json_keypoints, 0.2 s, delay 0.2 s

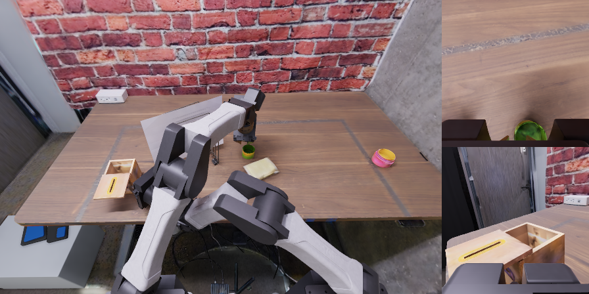R 310 347 43, 52 85 1, 85 -52 -14, 0. L 492 -41 68, 59 -13 -80, -18 -98 2, 22. Camera -73 53 630, 70 -1 -72, -2 -100 -1
{"right": {"points": [247.2, 244.8, 41.2, 301.6, 352.2, 44.2, 318.5, 341.8, 41.5]}, "left": {"points": [421.8, -26.0, 163.8, 488.1, -61.8, 68.1, 496.0, -20.2, 67.3]}}

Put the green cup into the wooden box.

{"right": {"points": [247.2, 244.8, 41.2, 301.6, 352.2, 44.1, 318.5, 341.8, 41.4]}, "left": {"points": [423.9, -25.2, 147.0, 486.1, -59.8, 48.1, 494.8, -18.4, 48.1]}}
